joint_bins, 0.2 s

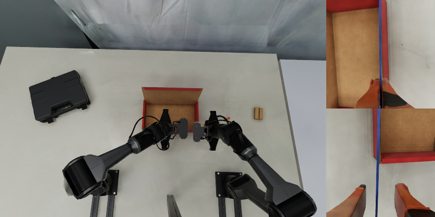R joints 26 76 -44 2 48 -64, 230 -173 132, 21 12 -97, 98 -2 21, 33. L joints -52 94 -64 5 42 36, 229 -2 147, 21 -22 -95, -98 2 -22, 2. Camera 60 22 971, 31 0 -95, 2 -100 0

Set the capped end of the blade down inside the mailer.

128 127 127 128 131 128 86 129 127 128 127 129 129 0
